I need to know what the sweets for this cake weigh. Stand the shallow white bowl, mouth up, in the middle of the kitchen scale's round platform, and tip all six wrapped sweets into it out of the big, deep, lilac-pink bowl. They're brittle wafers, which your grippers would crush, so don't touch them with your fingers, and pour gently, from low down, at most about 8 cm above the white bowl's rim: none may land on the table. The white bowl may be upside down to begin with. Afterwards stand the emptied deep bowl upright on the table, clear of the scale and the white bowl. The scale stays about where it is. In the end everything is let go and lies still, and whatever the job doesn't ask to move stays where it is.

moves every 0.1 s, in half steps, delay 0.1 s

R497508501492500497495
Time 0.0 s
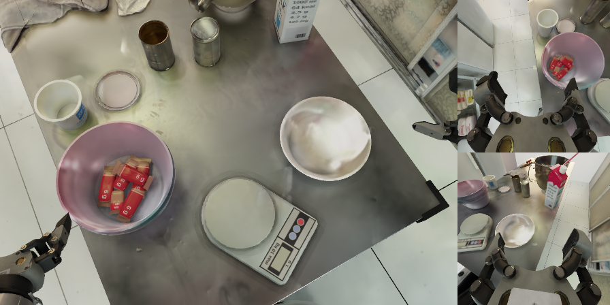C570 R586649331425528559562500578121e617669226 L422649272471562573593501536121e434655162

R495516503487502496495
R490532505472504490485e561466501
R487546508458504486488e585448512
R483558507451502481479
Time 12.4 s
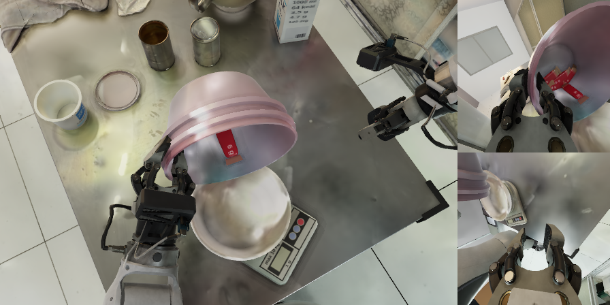C570 R562659317449586493570546555037e648603264 L480633304515476596592539495006e426648177

L501508490506500502494
L502506488508500503494
L503506486509498503494
L503506486509498503494
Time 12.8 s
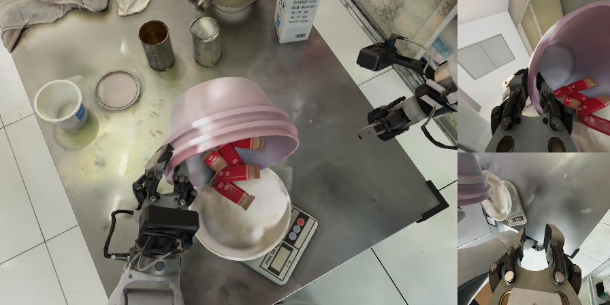C570 R562659317449586493570546555037e648603264 L480633301515469594591541498006e427649175

L505506485509500503494
L505504485509500503494
L505506485509500503494
L504506487509500503494
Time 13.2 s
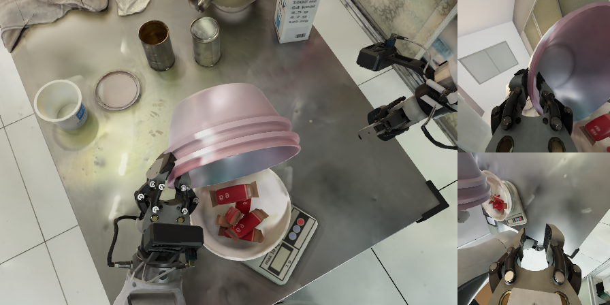C570 R562659317449586493570546555037e648603264 L481633298516462591590543502006e428650173

L504508489508500503494
L502508494
L501506498
hold
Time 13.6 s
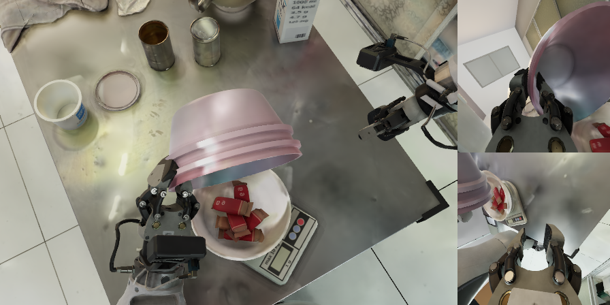C570 R562659317449586493570546555037e648603264 L482633296517458589590544504006e428651173

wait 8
L497496514492500497494
L493492527485500495494
L483480551472500489494
L473474569461500483494
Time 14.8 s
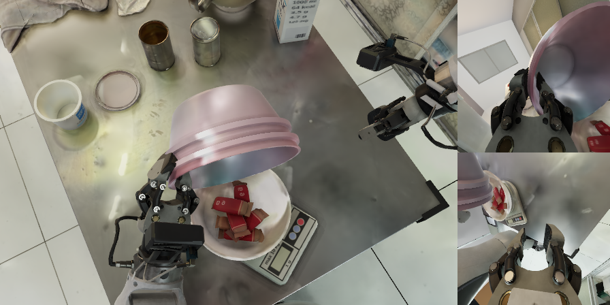C570 R562659317449586493570546555037e648603264 L481635301515468593591541499006e428650174

L463476559458496480494
L456486544455494476494
L449508521456490473494
L442516504461484472494
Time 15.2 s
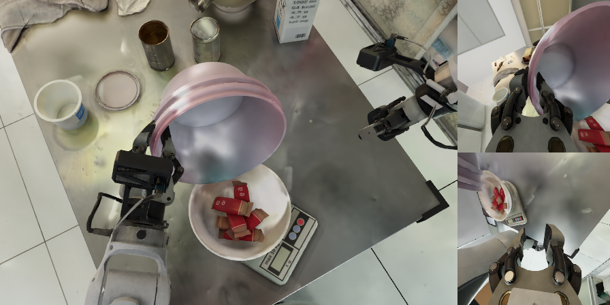C570 R562659317449586493570546555037e648603264 L473635311509499600597523491006e425646180

L437534487459480471494
L434540478460480469494
L433544473462480470494
L431548473459478471494e498498493
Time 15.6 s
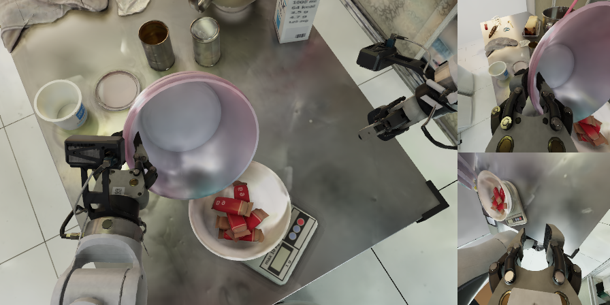C570 R562659317449586493570546555037e648603264 L460645308499530595600499501006e423644180

L430552470459478471494e499498497
L427550471460476469494
L420556469460476469494
L417552470459478471494
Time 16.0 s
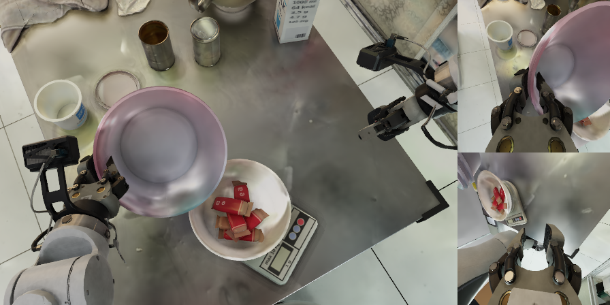C570 R562659317449586493570546555037e648603264 L447657301495559581596481520006e422643179

L410558467459476471494
L408558467459476471494
L416566467464480475494
L427568473470482477494
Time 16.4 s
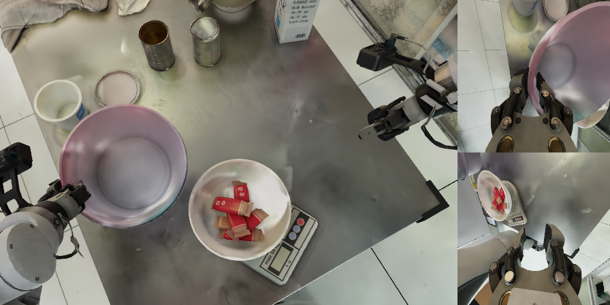C570 R562659317449586493570546555037e648603264 L431671293499581558586471542006e420640181

L459562484483490488494
L484548497497496497494
L502536501
L501528498
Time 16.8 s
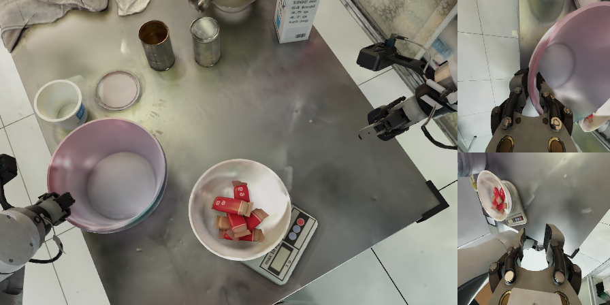C570 R562659317449586493570546555037e648603264 L424682290501586550581470550006e421640181

L500510500
L499510497
L499510496498500499532
L499510496498500499532
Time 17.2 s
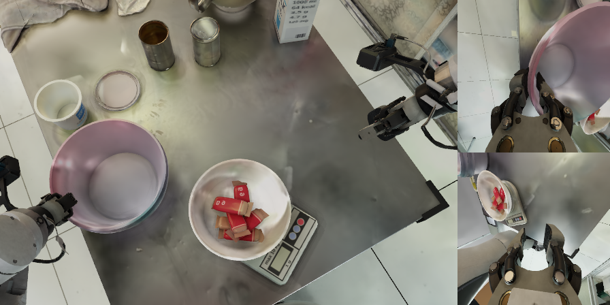C570 R562659317449586493570546555037e648603264 L424683291501586551581469550010e421641181

L499508496496500499525
L499506497498500499507
hold
hold
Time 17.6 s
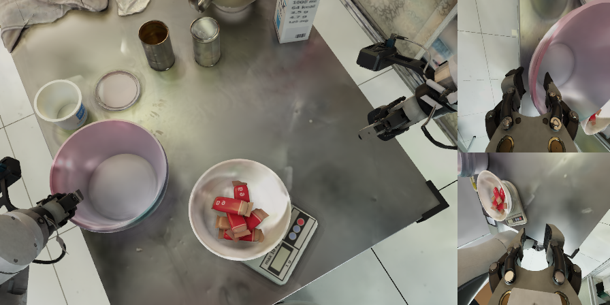C570 R562659317449586493570546555037e648603264 L424684290502587550581469551037e421641181

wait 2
L499486491
L499472485
L496444469500500500505
L498420457500500500505
L498410449510496508500
